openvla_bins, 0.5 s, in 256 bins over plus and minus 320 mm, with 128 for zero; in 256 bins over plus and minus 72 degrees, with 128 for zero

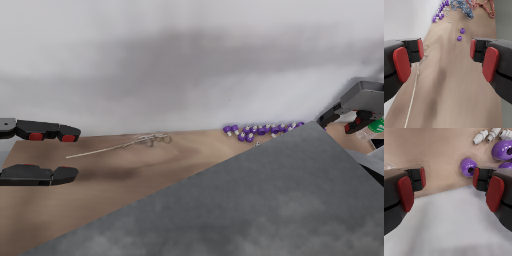R 685 -4 880, 2 46 89, -98 -18 12, 106. L -338 73 517, 77 16 62, 24 83 -50, 106. Base. Head -25 55. Camera 778, -1 -55 -84

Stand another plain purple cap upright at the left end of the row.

125 131 129 125 128 129 255 128 128 128 128 128 128 254 128 128 128 128 128
